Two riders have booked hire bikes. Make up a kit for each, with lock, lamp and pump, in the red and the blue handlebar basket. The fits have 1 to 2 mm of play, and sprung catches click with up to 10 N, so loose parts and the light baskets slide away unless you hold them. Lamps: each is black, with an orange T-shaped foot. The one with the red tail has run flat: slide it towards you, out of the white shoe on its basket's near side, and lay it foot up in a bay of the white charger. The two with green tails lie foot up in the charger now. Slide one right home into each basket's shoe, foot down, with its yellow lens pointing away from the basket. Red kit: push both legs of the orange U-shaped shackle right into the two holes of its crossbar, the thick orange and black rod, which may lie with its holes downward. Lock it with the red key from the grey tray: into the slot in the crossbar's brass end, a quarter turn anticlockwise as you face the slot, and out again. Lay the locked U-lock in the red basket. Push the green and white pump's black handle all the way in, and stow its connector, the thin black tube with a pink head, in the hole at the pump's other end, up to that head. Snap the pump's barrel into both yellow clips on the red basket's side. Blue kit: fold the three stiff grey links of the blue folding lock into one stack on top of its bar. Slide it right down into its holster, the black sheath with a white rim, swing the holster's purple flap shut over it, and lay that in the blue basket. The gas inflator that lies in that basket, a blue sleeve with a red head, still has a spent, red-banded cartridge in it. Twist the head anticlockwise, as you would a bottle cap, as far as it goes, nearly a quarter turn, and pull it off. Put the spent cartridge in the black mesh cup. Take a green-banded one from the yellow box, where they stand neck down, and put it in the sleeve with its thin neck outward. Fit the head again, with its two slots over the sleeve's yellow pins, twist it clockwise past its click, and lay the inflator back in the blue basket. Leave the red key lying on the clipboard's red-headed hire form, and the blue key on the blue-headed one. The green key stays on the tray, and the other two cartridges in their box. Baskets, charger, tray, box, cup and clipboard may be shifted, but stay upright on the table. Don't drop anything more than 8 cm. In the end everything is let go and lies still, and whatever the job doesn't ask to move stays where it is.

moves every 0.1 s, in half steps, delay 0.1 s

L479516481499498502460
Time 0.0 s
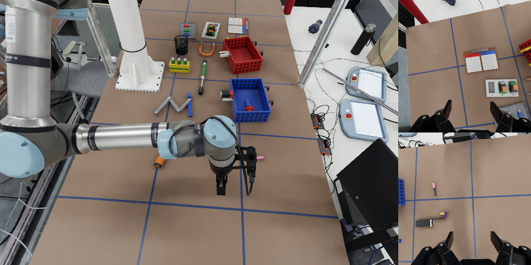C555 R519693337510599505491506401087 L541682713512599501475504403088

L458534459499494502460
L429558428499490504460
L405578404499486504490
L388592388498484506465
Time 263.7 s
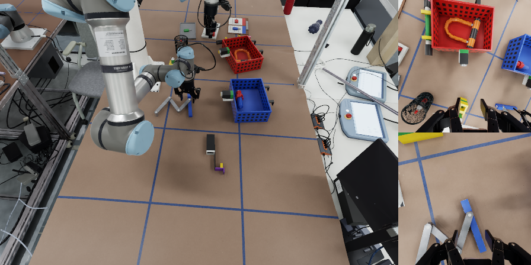C555 R483746476500600500597500474069 L513699562497598481531483406050

R500548503
R500530500
R500518500
R500510500
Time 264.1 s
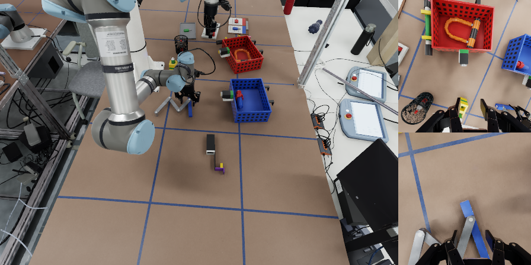C555 R483751477500600500597500474069 L513699562497598481531483406050

R500506500
hold
hold
hold
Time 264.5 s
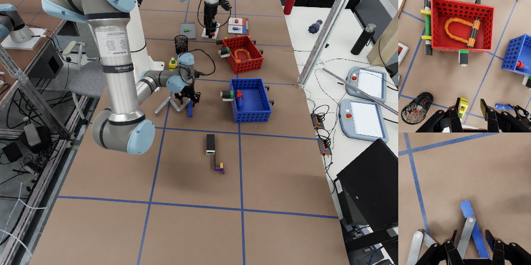C555 R483752477500600500597500474069 L513699562497598481531483406050

hold
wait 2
R500498500500500500460
R500498500500500500460
R500498500500500500460
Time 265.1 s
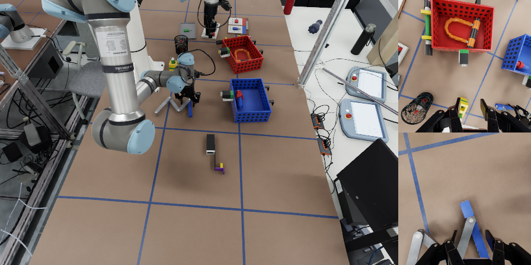C555 R483752477500600500597500474063 L513699562497598481531483406050

hold
R500496500500500500460
R500498500500500500460
R500498500500500500471
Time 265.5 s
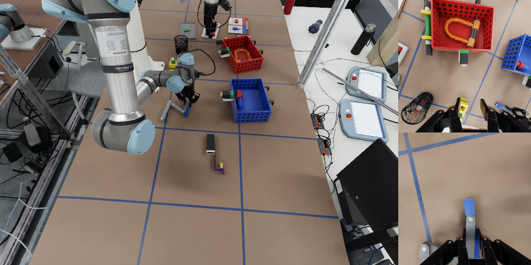C555 R483752477500600500597500474029 L513699562497598481531483406050

R500500500500500500471
R500500500500500500478
R500500500500500500479
R500500500500500500479
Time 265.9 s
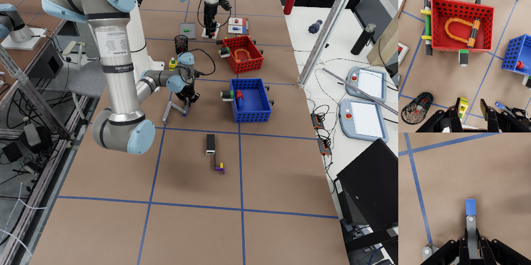C555 R483752477500600500597500474021 L513699562497598481531483406050

hold
R500500500500500500519
R500500500500500500519
R500500500500500500519
R500500500500500500519
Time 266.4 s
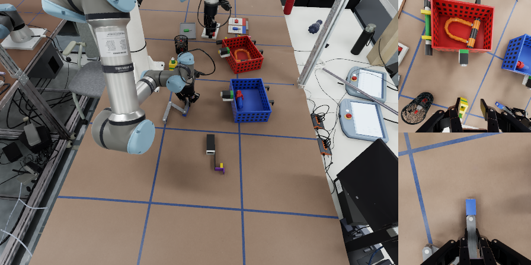C555 R483752477500600500597500474023 L513699562497598481531483406050

R500500500500500500517
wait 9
R500468500
R500438497
R491426485500476500500
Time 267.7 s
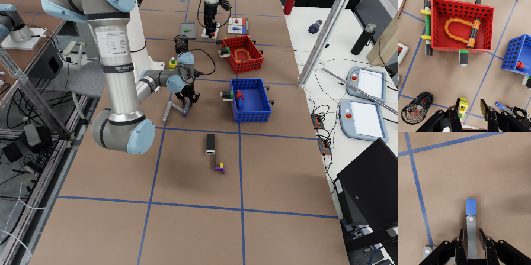C555 R483750477500600500597500474040 L513699562497598481531483406050

R484424472500452500500
R476440460500428500500
R470458451500412500500
R470472451500408500500
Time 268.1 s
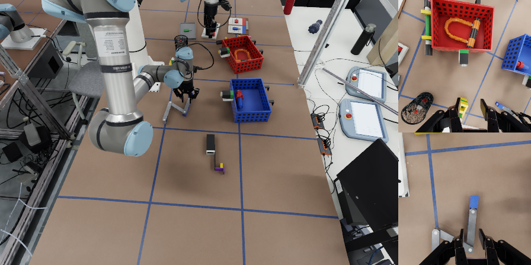C555 R481742473500600500600500495040 L513699562497598481531483406050

R469480452500410500500
R476488466500434500500
R482492478500456500500
R490496487500474500500
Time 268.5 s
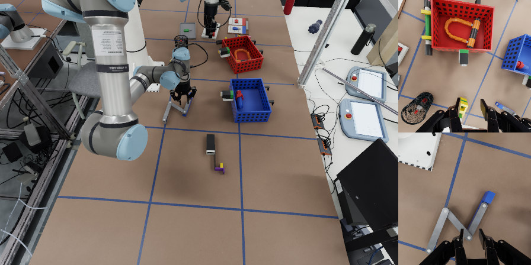C555 R478739468500600500596500528040 L513699562497598481531483406050

R495498493500488500500
R497500498500494500500
hold
hold
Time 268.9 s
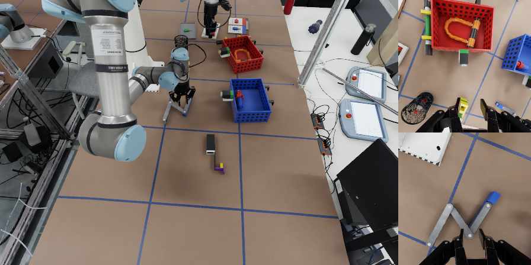C555 R477739467500600500594500533040 L513699562497598481531483406050

hold
hold
hold
R499524502500502500540
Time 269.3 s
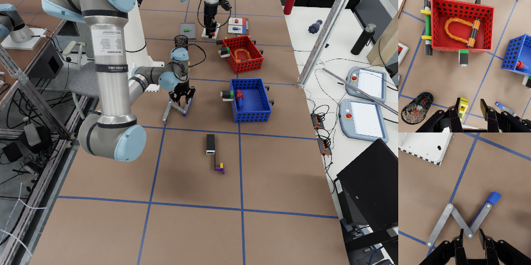C555 R477739467500600500594500534040 L513699562497598481531483406050

R499548502500502500540
R499568502500502500540
R500580500500502500540
R500574500500500500536
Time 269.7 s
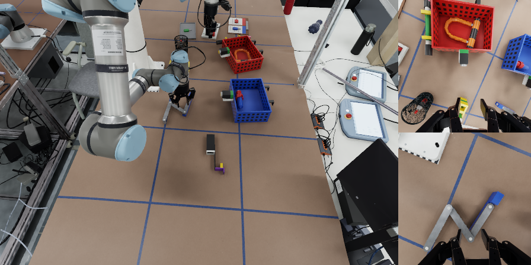C555 R477745468500600500594500533067 L513699562497598481531483406050

R500566500500500500520
R500546500500500500507
R500530500500500500508
R500516500
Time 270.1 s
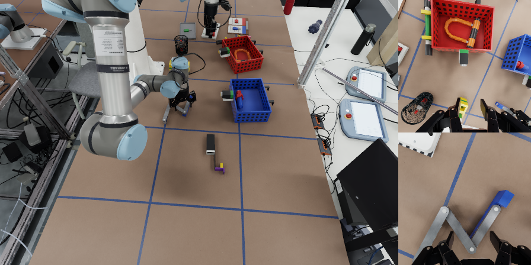C555 R477752468500600500594500533087 L513699562497598481531483406050

R500508500
hold
hold
hold
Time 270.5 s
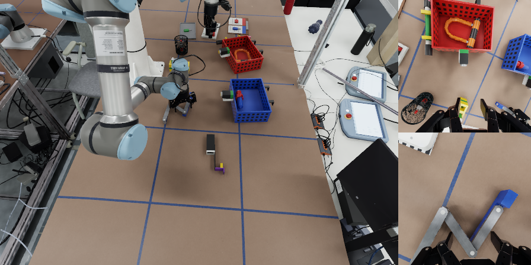C555 R477753468500600500594500533087 L513699562497598481531483406050

hold
hold
R500494500500500500460
R500492500500500500460
R500490500500500500460
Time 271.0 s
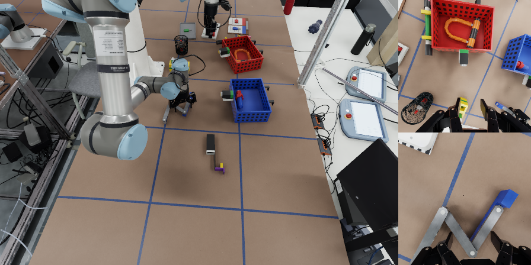C555 R477753468500600500594500533087 L513699562497598481531483406050

R501492498
R501494498500500500460
R501498498500500500460
R501498498500500500460
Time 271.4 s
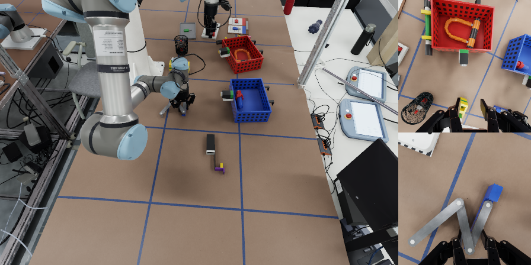C555 R477752468500600500594500533047 L513699562497598481531483406050

R501500498500500500460
R501500498500500500460
R501500498500500500473
R501500498500500500478
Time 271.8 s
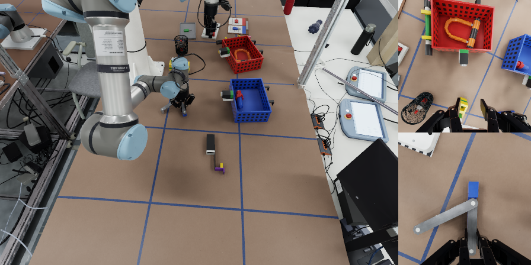C555 R477752468500600500594500533021 L513699562497598481531483406050

R501500498500500500478
R500500500500500500478
R500500500
hold
R500500500500500500518
R500500500500500500518
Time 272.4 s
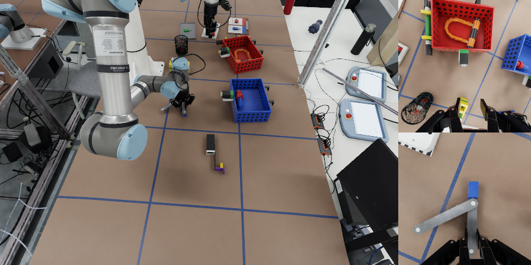C555 R477752468500600500594500533021 L513699562497598481531483406050

R500500500500500500518
R500500500500500500518
R500500500500500500516
hold
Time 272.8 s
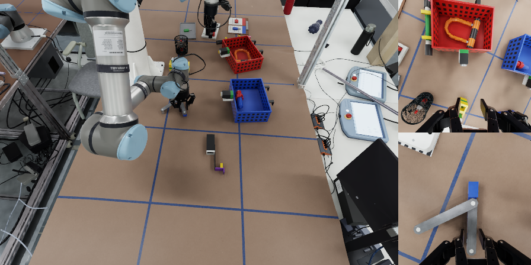C555 R477752468500600500594500533039 L513699562497598481531483406050

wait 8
R499470502
R499438502500502500500
R490424513500526500500
R481422523500548500500
R473438534500572500500
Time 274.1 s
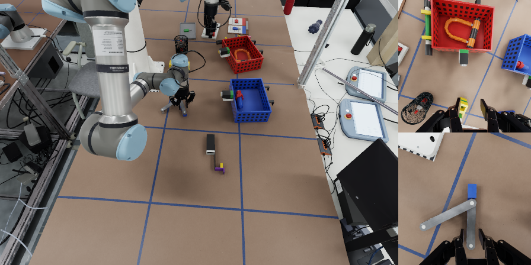C555 R476745468500600500596500528039 L513699562497598481531483406050

R465454544500588500500
R463468547500590500500
R464476548500588500500
R473484534500566500500
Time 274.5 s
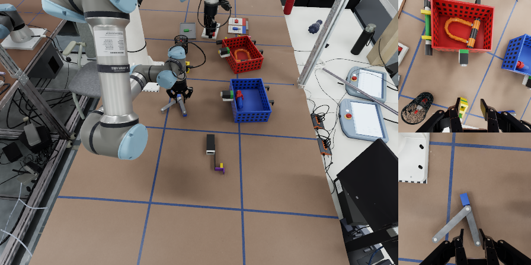C555 R473740473500600500600500493039 L513699562497598481531483406050

R481490523500544500500
R489494514500524500500
R494498508500512500500
R496498505
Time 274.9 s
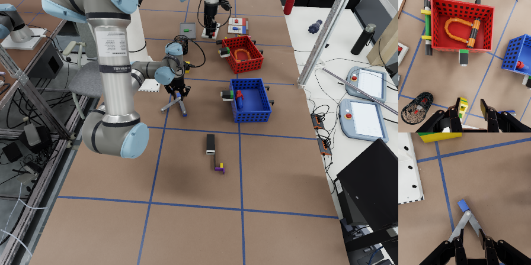C555 R471739476500600500597500475039 L513699562497598481531483406050

R498500503
hold
hold
hold
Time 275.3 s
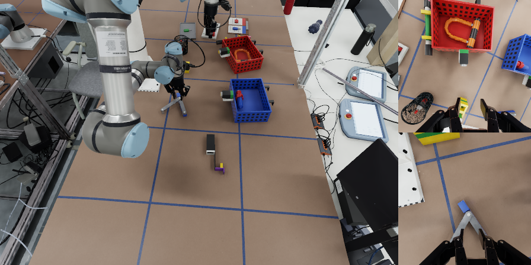C555 R470738476500600500596500473039 L513699562497598481531483406050

hold
R499522504500496500540
R495544509500494500540
R497566508500496500540
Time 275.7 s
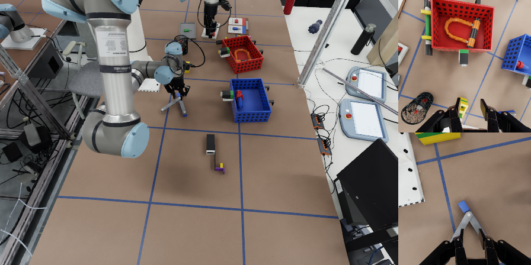C555 R470739477500600500597500474039 L513699562497598481531483406050

R497578508500496500540
R499574504500498500537
R499564502500500500520
R500546500500500500508
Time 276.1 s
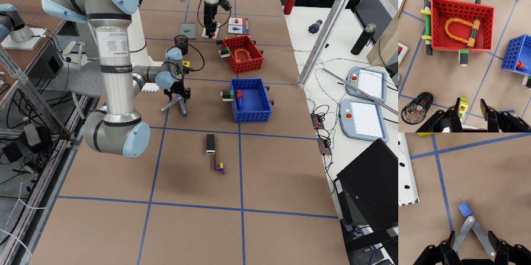C555 R470748478500600500597500476079 L513699562497598481531483406050

R500528500500500500508
R500516500
R500508500
R500504500
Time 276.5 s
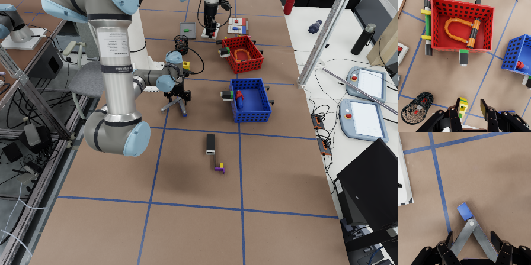C555 R470751478500600500597500476087 L513699562497598481531483406050

hold
hold
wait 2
R500500500500502500460
R500498500500500500460
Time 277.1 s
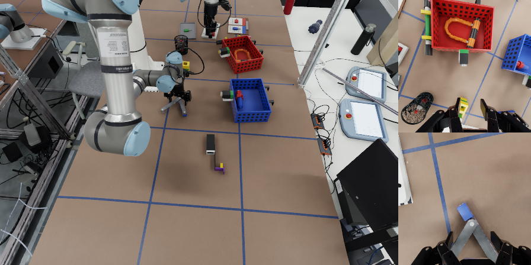C555 R470752478500600500597500476087 L513699562497598481531483406050

R500496500500500500460
hold
R500496500500500500460
R500496500499500502460
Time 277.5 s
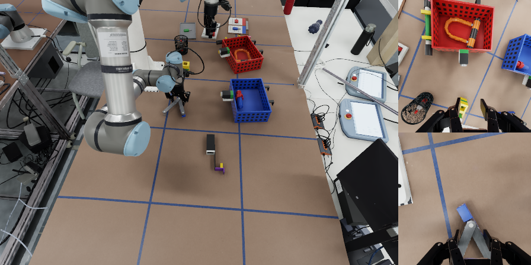C555 R470752478500600500597500476047 L513699562497598481531483406050

R500498500499500502460
R500498500500500500460
R501498498500500500460
R501500498500500500473
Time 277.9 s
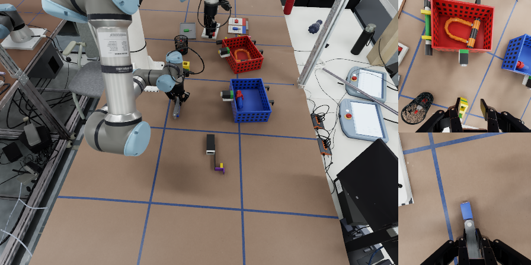C555 R469751478500600500597500476021 L513699562497598481531483406050

R501500498500500500478
R501500498500500500478
R501500498500500500478
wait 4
L500500500502498501492
L500500500502498501492
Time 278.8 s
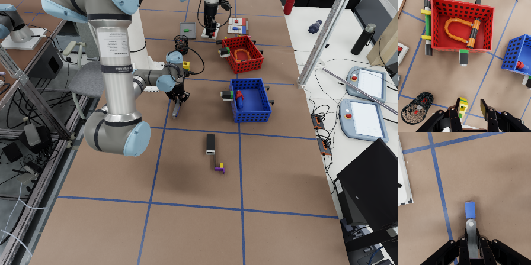C555 R470751477500600500597500476021 L513699562497598482531483406050

L500500500502498501492
L501500498
L501500498500500500495
hold
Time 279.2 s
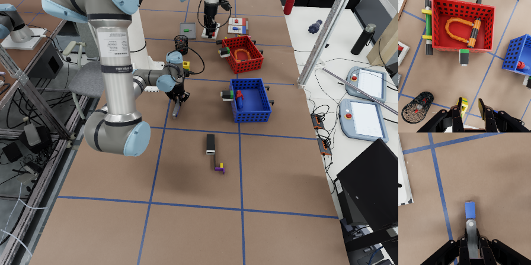C555 R470751477500600500597500476021 L513699562497598482532484406042

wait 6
R499474502 L483498479493522492500
R499448502 L468498457487542484500
R502422514513498503490 L447498432477566477500
R507404523525494507490 L432498412473584473500
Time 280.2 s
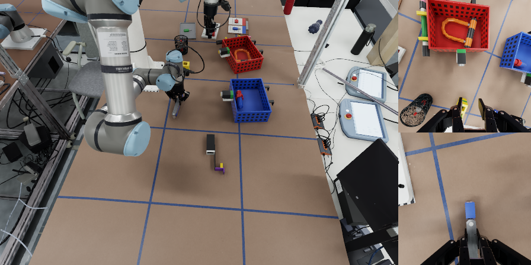C555 R470748478499600500597501476021 L511699559499598479521479404042

R513406548547490515490 L423498401469594468500
R518410568566484519490 L420496395468600467500
R521416583583482525490 L417496393466602465500
R523422590591478527490 L415496392466604465500
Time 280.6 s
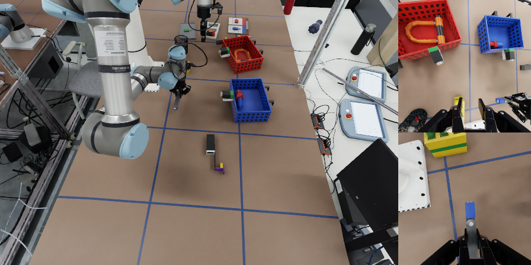C555 R471737484493598521598511481021 L503699547500594466479467408042

R523424590594478526490 L415498392466604465500
R523426587594476526490 L414500393466604465500
R521428583590478525490 L413498390466604465500
R519432576585478524490 L413496390466604465500
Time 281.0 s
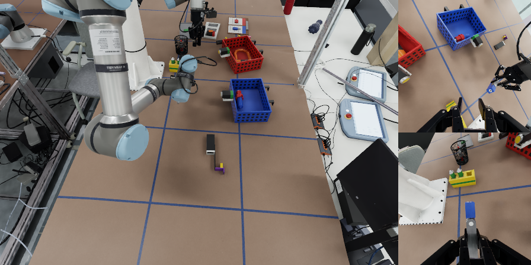C555 R474728497479580556596527497021 L493698534496589454438462431042

R516438566579480522490 L417496396468598467500
R515444561572482522490 L420498401469594468500
R510458542553486517490 L440498427477568477500
R506472525535490510490 L457500451484546485500
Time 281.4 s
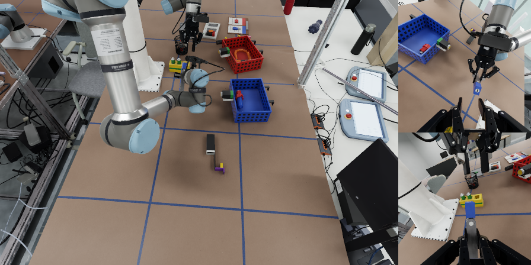C555 R476721505468556576593534515021 L484698522488583446412466467042

R504484511519494505490 L474500472491526493500
R502492504509496502490 L486500486495514496500
L491500493498506499500
L492500497
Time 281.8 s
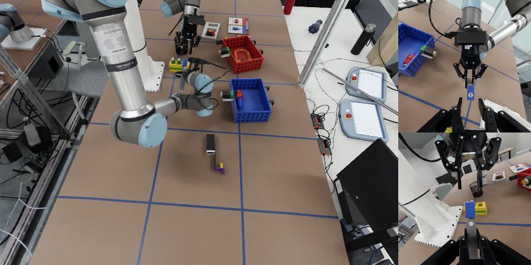C555 R476719507464549579592535520021 L482698519485582444408468478042

L494500498
L496500499
hold
hold
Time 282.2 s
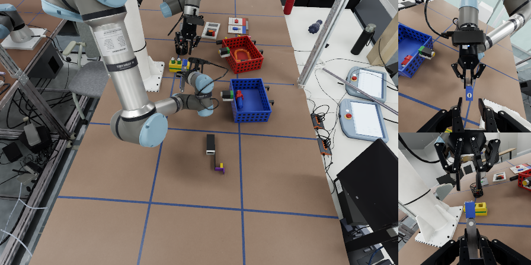C555 R477719507464549580592535520021 L481698519484582444408468479042

hold
hold
hold
hold
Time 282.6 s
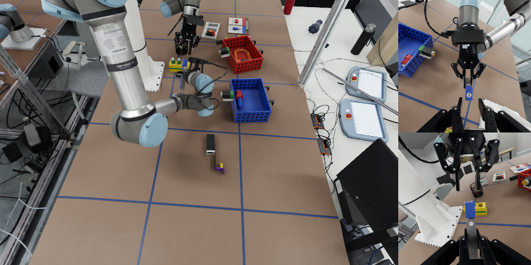C555 R477719507464549579592535520021 L481698519484582444408468478042

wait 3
L500520487
L497538472498498499500
L494554459
L490566451
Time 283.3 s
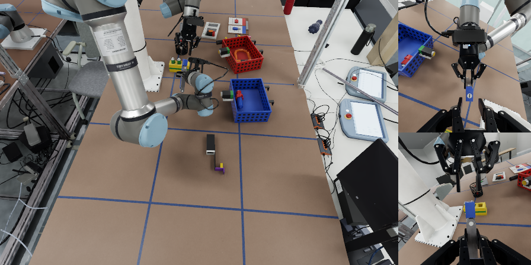C555 R477719507464549579592534520021 L481700517485582444408468478042

L490562454
L491556460
L492540471
L495526481
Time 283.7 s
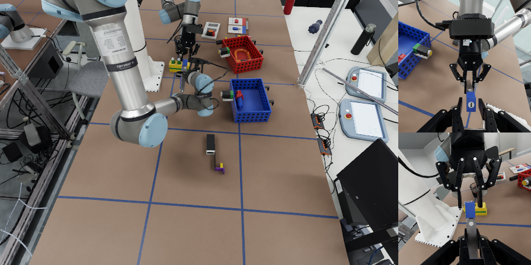C555 R477719507464549580592534520021 L480707512486581444408468478042

L496514489
L497508495
L497504498
hold
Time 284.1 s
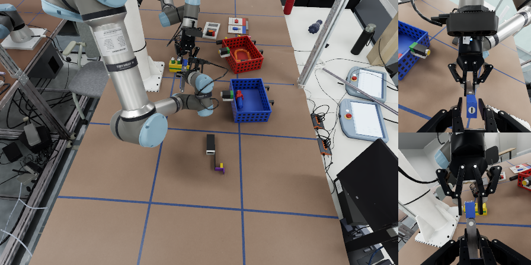C555 R477719507464549579592534520021 L480709511486581444408468478042

hold
hold
hold
hold
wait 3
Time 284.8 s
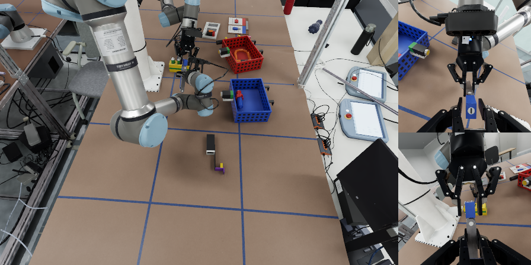C555 R477719507464549579592535520021 L479709510485581444408468478042

hold
hold
L503500500500500500460
L503500500498500499460
L503500500498500499460
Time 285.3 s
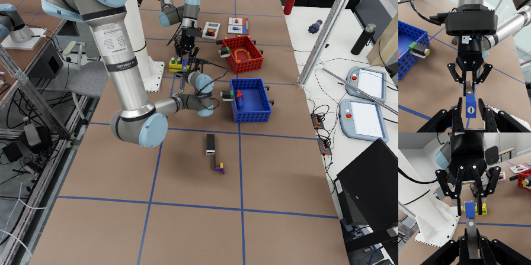C555 R477719507464549579592535520021 L479709511485581444408468478042

hold
L501500498500500500465
L500502500500500500480
L500502500500500500480
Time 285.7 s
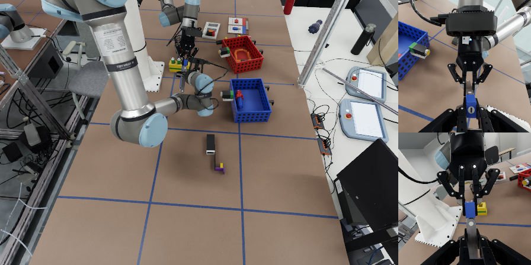C555 R477719507464549579592535520021 L479709511486581443408468478021

L500500500500500500480
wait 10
R500500500500500500520
R500500500500500500520
R500500500500500500520
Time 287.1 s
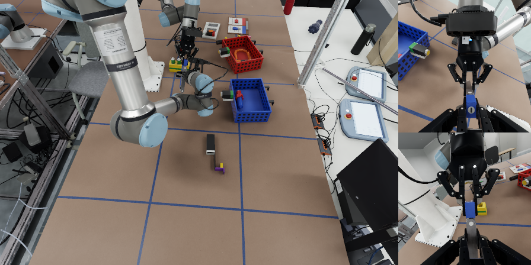C555 R477719507464549579592535520021 L479709511486581443408468478021

R500500500500500500520
R500500500500500500518
hold
hold
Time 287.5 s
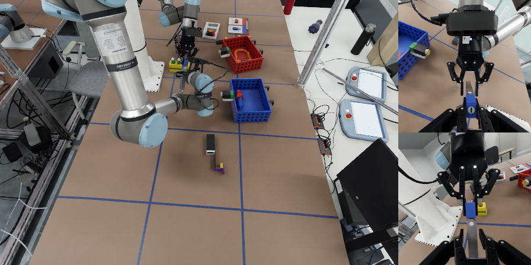C555 R477719507464549579592534520041 L479709511486581443408468478021

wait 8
R512484472 L502492507
R524466445 L504482514
R540450411499508504500 L506478538
R550440386498514506500 L507476559
R551452377492536519500 L508476599
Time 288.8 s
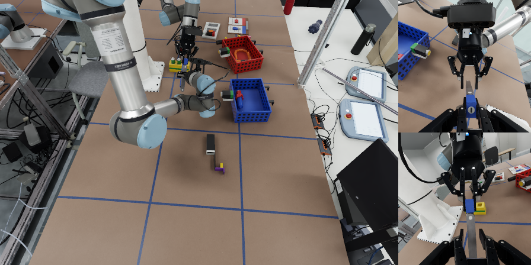C555 R481714498466549580592536518041 L480707514485581443408468478021

R551466375486558530500 L512478632
R547480376482576542500 L513478661
R546488381480588548500 L513476679
R545494380480596551500 L513476689
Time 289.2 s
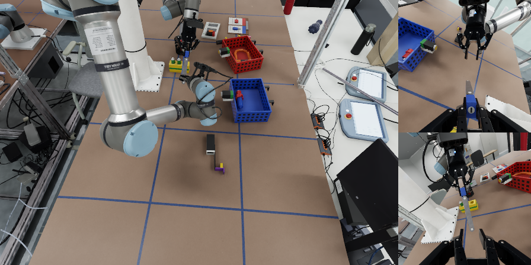C555 R486711485478550584588548494041 L481705529485581443408468478021

R545496380479598552500 L512476694
R545498380479600552500 L510478674
R545500380478600554500 L509480653
R542500380478600554500 L507484607
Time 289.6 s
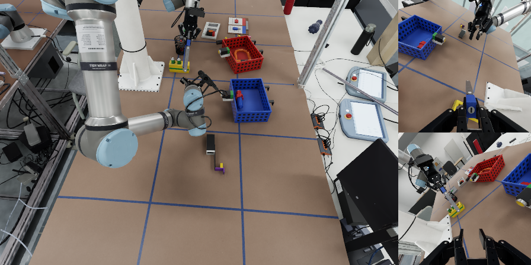C555 R491711471502556583565562457041 L483702551485581443408468478021

R542502380478600554500 L505490568
R540502379478600554500 L503494538
R540502379476600553500 L501496518
R539502377476600553500 L501498508
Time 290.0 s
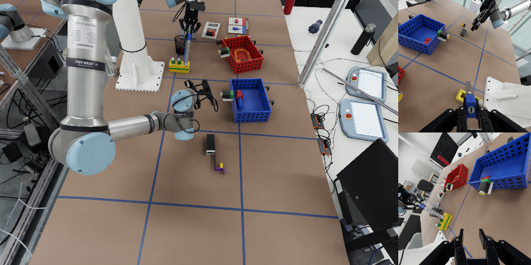C555 R496711457520566573526568431041 L483701560485581443408468478021

R539502377476602553500
R539502377476602553500
R539502377476602553500
R537506376476602553500
